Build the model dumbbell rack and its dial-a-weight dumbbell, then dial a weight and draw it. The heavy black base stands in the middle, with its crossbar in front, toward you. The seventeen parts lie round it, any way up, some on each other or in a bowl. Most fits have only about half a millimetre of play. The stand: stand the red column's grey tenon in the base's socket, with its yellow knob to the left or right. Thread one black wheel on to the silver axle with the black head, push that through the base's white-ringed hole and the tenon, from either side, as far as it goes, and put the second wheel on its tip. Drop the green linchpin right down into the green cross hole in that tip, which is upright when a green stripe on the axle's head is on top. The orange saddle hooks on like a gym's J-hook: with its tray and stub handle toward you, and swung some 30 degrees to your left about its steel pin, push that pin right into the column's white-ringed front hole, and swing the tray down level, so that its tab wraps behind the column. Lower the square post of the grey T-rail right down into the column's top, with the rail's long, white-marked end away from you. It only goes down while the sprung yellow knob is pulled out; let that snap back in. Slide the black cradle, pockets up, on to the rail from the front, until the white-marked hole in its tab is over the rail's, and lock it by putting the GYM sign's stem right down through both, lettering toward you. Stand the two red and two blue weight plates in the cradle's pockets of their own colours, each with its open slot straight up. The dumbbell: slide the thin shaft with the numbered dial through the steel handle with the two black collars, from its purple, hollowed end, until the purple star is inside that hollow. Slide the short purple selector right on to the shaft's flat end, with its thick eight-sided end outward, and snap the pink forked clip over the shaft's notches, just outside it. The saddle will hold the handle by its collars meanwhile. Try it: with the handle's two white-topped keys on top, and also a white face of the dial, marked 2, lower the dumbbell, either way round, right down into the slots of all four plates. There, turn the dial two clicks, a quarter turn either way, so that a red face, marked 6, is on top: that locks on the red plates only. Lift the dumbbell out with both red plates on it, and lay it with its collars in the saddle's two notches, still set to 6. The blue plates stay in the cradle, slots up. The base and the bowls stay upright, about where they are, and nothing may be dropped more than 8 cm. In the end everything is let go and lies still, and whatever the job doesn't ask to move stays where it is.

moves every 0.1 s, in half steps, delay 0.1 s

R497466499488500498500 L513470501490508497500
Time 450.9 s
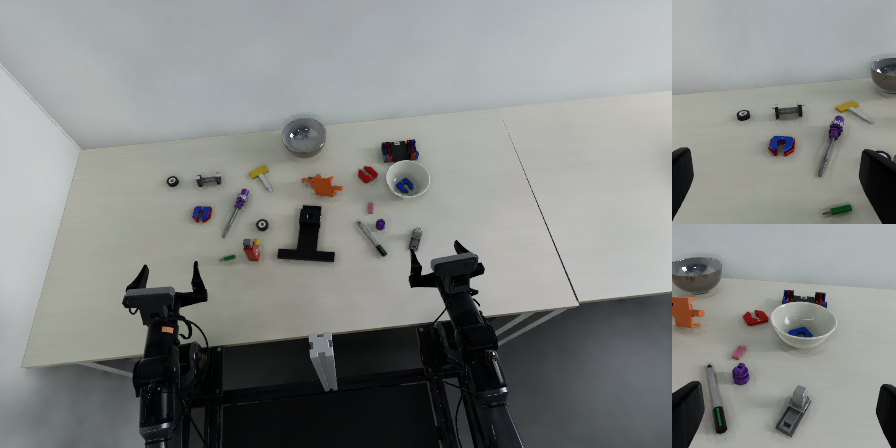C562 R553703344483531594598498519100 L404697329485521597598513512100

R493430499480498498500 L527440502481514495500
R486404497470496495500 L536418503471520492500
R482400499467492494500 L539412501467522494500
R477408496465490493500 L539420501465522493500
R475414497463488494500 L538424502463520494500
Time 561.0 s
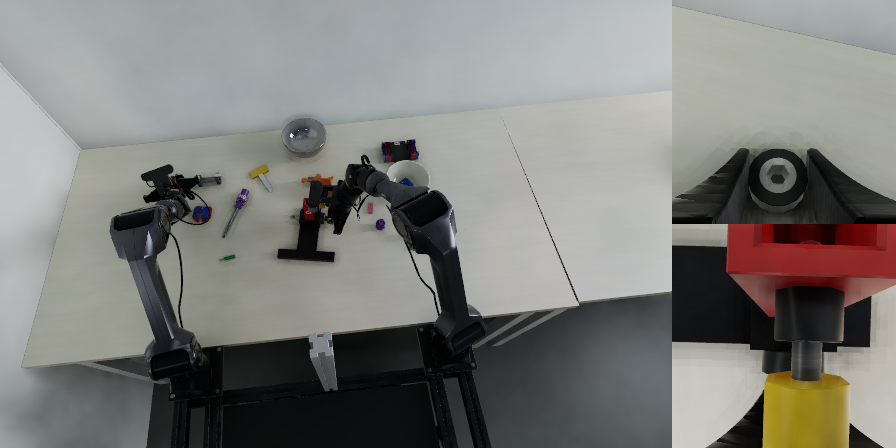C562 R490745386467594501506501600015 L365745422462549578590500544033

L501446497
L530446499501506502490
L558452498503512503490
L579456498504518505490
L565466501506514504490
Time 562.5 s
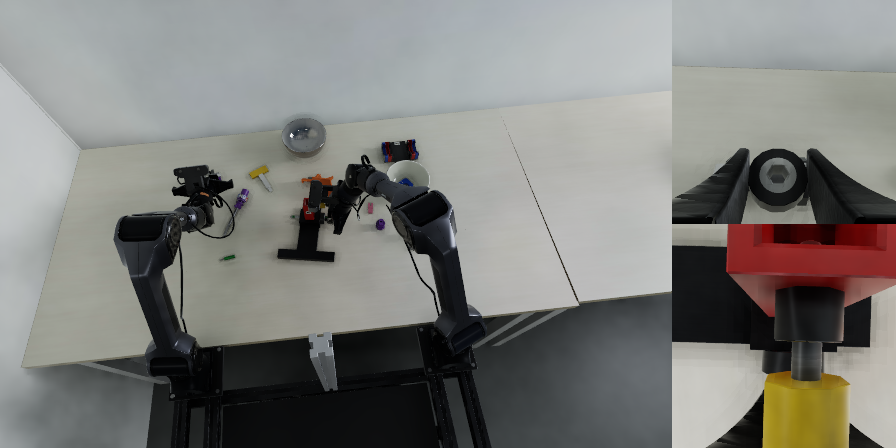C562 R490745386467594501506501600015 L400730416484543589599504516033

L590496465503526501490
L586498462502526499490
L585502461500524500490
L584506457499524498490
L581508456499524498490
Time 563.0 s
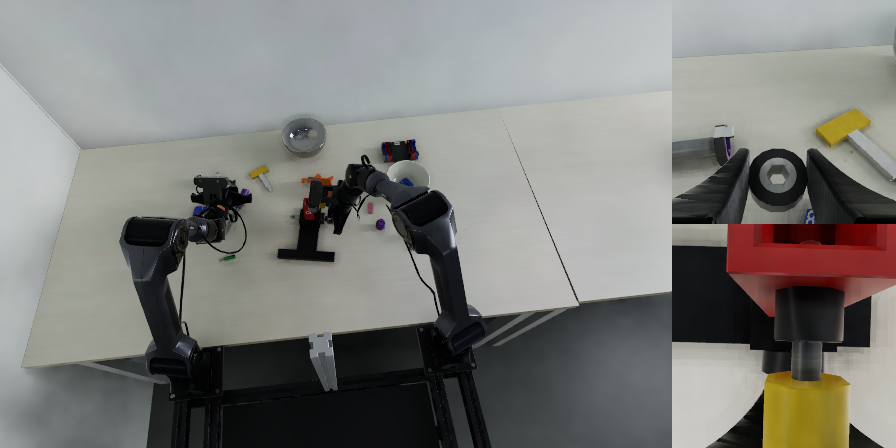C562 R490745386467594501506501600015 L417732408499543590600504499033

L577514451498524496490
L576516447497524497490
L575518445495524498490
L567520448495524498490
L558518452495520498490
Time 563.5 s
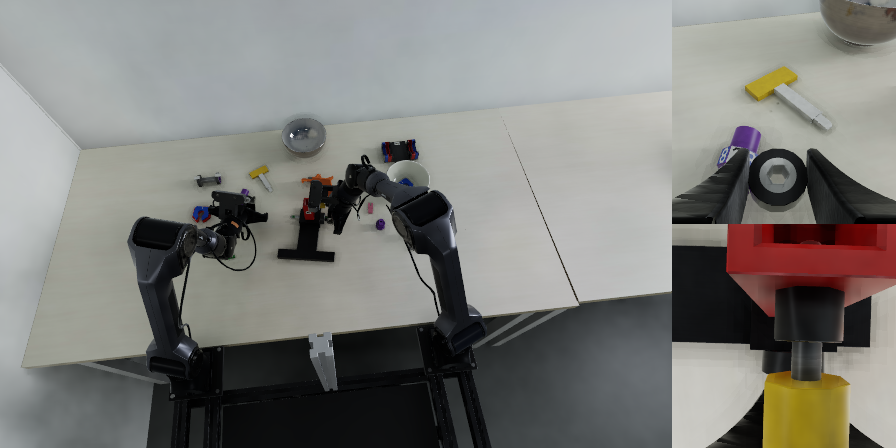C562 R490745386467594501506501600015 L431737397513547587599503484033

L547516457494518496490
L541516464495514498490
L533514469497512497490
L526508479499508498490
L516514487499506498490
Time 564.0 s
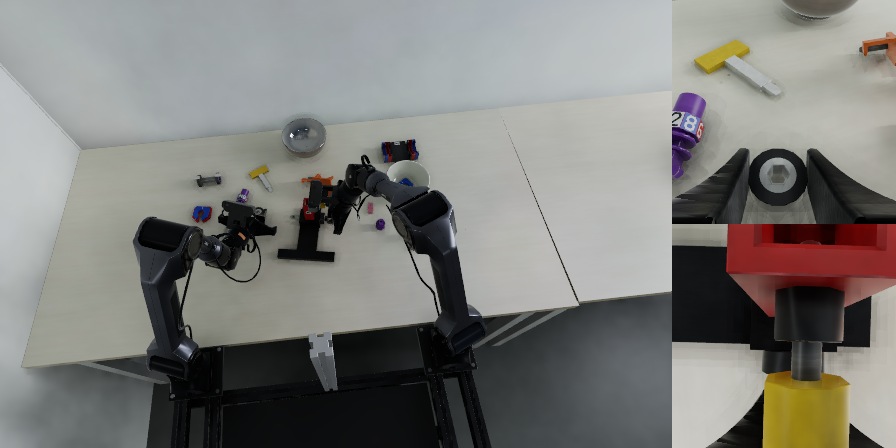C562 R490745386467594501506501600015 L439740390522550584597501474033

L510518492
L508520494
L507520495
L505516496
L506516498
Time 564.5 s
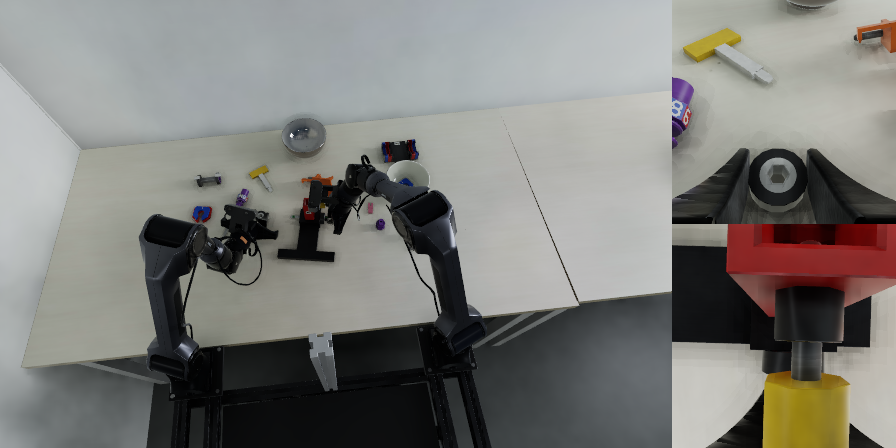C562 R490745386467594501506501600015 L440744389523550583596500473033

L506514498
L506510500
L506504500
L506500500
L506500500
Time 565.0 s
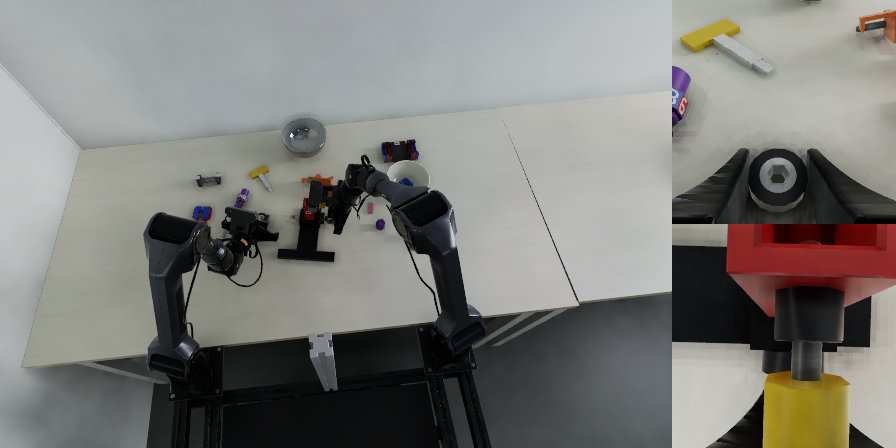C562 R490745386467594501506501600015 L440746389523550583596500473033

L506500500
L506500500
L506500500
L504500500
hold
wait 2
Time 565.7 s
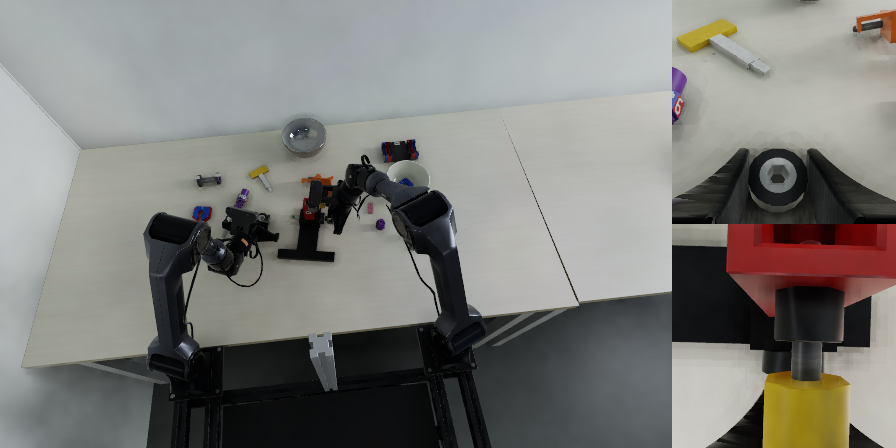C562 R490745386467594501506501600015 L440746389524550583596500472033

hold
L500500500500500500514
L500500500500500500510
L500500500500500500508
hold
hold
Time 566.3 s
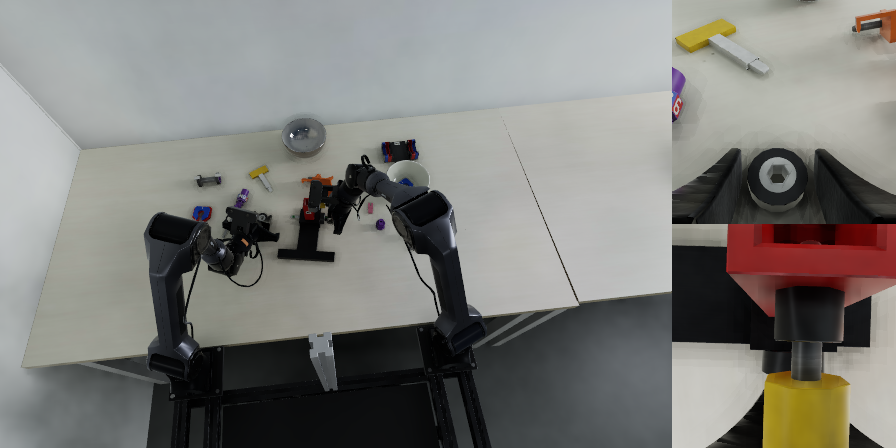C562 R490745386467594501506501600015 L440746389524550583596500472043

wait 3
L497488493
L493478483
L490470476
L488468470
L487472469
L487474469
L486484471496498502510
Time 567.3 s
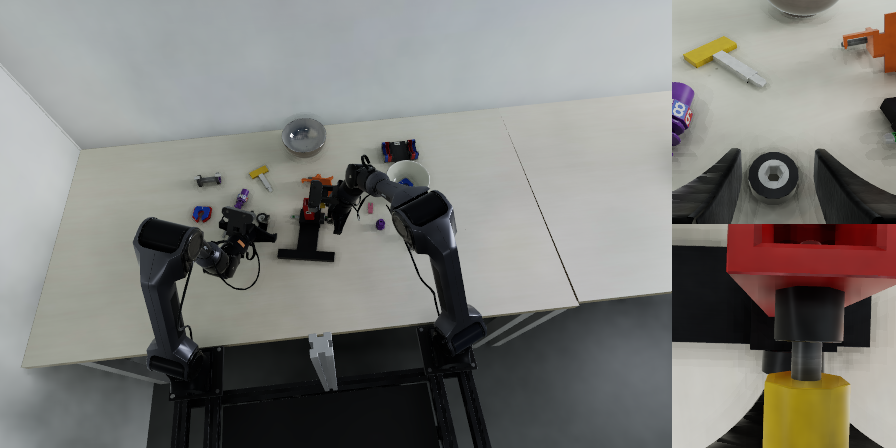C562 R490745386467594501506501600015 L440739385525548584596500472043

L485492474496496502510
L485500480496496502506
L488502487
L491500493
L491498495
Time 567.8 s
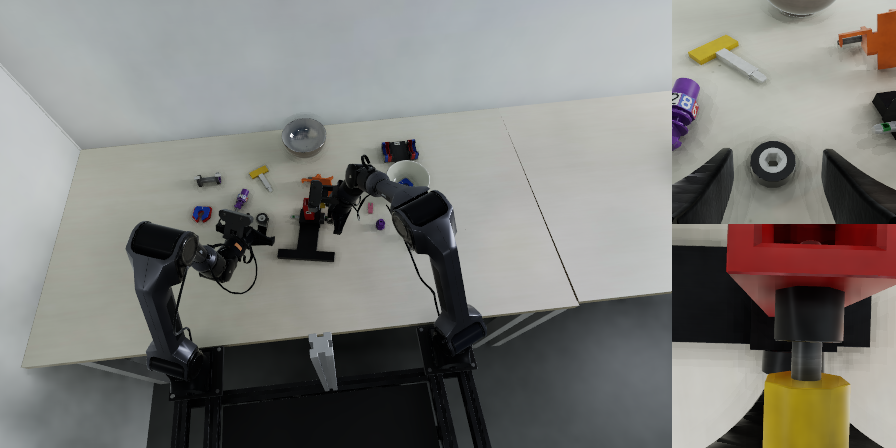C562 R490745386467594501506501600015 L439738382525549584596500472053

L491498495
L491500493
L491502495
L494502496
L497502497
hold
